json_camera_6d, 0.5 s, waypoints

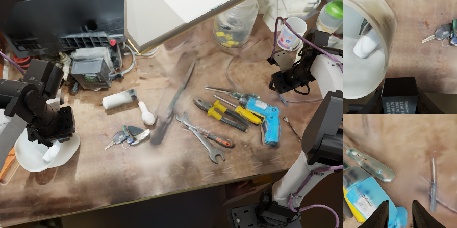R 352 -98 880, -18 14 97, 91 -36 22, 23. L -285 50 680, -6 32 94, 97 -21 13, 28. Camera 857, 0 -45 -90
{"right": {"position": [0.352, -0.098, 0.880], "rotation": [-0.383, -0.921, 0.066, 0.907, -0.362, 0.216], "gripper": 0.023}, "left": {"position": [-0.285, 0.050, 0.680], "rotation": [-0.239, -0.923, 0.302, 0.969, -0.209, 0.128], "gripper": 0.028}}

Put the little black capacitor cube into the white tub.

{"right": {"position": [0.276, -0.082, 0.857], "rotation": [-0.368, -0.927, 0.070, 0.920, -0.352, 0.172], "gripper": 0.024}, "left": {"position": [-0.359, 0.056, 0.701], "rotation": [-0.218, -0.962, 0.167, 0.968, -0.191, 0.161], "gripper": 0.000}}
